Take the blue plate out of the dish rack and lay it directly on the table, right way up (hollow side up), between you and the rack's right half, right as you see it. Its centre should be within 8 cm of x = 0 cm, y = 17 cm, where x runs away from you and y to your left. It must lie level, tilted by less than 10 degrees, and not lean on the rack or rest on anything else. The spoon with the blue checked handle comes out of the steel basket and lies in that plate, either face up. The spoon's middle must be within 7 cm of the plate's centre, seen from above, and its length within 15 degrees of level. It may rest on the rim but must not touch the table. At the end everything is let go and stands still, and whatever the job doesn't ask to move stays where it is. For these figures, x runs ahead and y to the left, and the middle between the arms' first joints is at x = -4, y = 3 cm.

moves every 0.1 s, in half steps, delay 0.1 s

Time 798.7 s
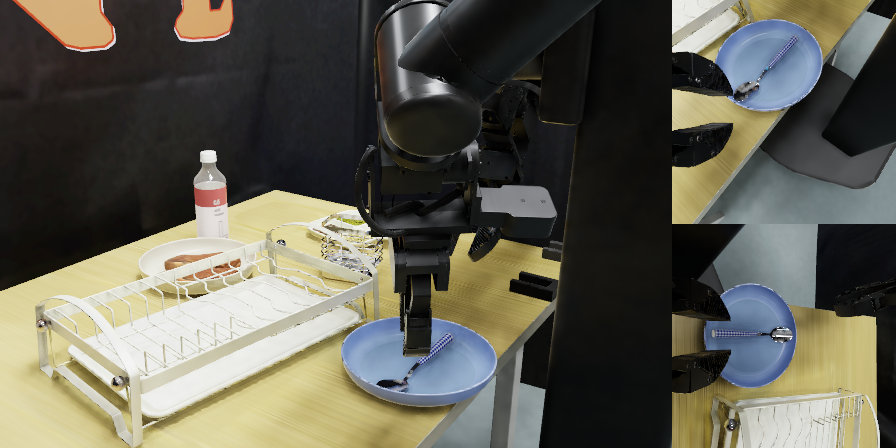C519 R544596488460571442418501558032e620513584 L521598429504593537503537407030e554471374

hold
hold
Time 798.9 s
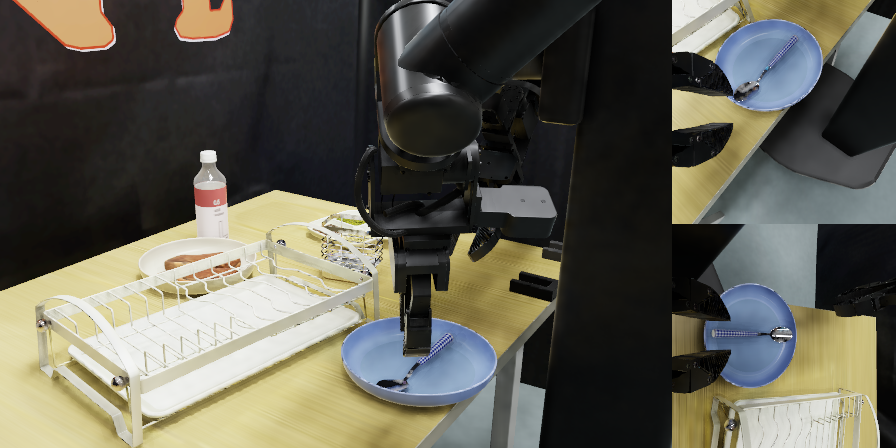C519 R544596488460571442418501558032e620513584 L521598429504593537503537407030e554471374

hold
hold
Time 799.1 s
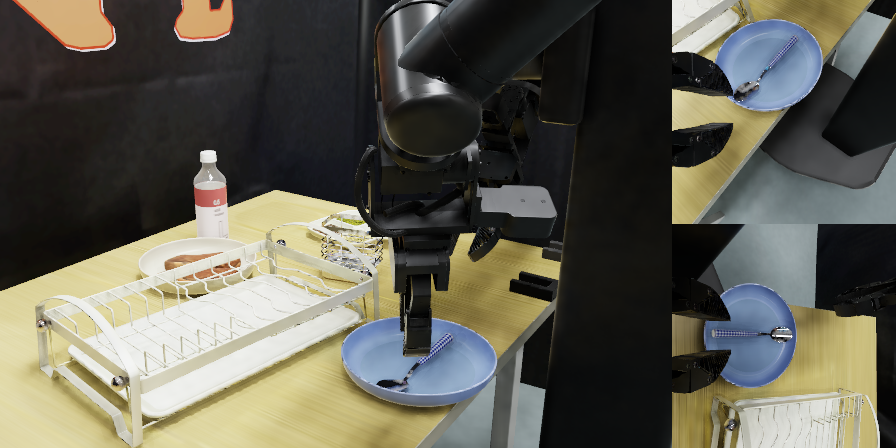C519 R544596488460571442418501558032e620513584 L521598429504593537503537407030e554471374

done
